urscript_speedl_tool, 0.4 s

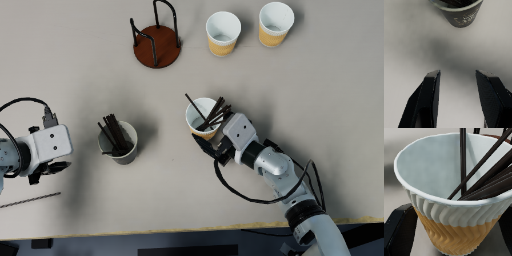R 29 900 314, -75 26 61, 63 0 78, 62. L -231 834 235, 44 86 28, 30 15 -94, 32. Camera 939, 0 95 32, 100 0 0

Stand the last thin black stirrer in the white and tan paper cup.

speedl(in_tool([0.000, 0.000, 0.000, 0.00, 0.00, 0.00]), a=5) # right
rq_move(70) # right
speedl(in_tool([-0.081, 0.054, 0.032, -0.22, -0.27, 0.02]), a=5) # left
rq_move(156) # left
